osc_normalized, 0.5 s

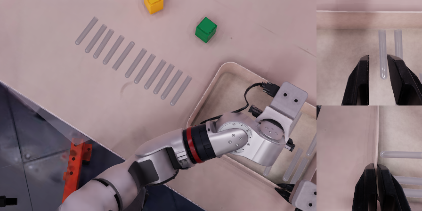R 246 -128 43, 5 76 -65, 99 4 13, 4. L 365 -61 44, 57 -10 -82, -5 -100 9, 22. Camera 70 41 922, 22 13 -97, 49 -87 0

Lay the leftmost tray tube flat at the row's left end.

[0.000, 0.000, 0.000, 0.000, 0.000, 0.000, 1.00, 0.003, -0.051, -0.007, 0.000, 0.000, 0.000, 0.47]
